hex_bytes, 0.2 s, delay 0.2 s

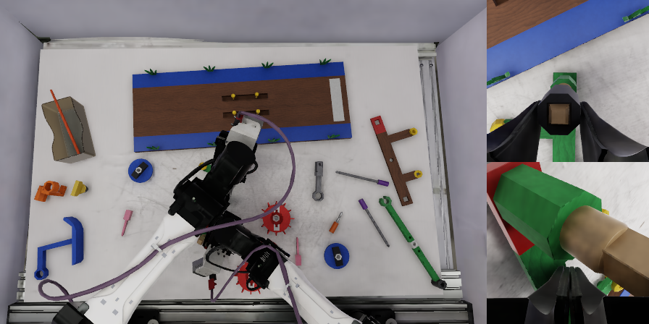R -74 813 -24, -65 72 23, -62 -68 38, 2. L -10 726 118, 24 72 65, 94 1 -35, 26. Camera 841, 1 99 13, 100 -1 0

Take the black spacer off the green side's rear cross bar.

802802803800800800F9C80B7FA7F77FF7F8803B78
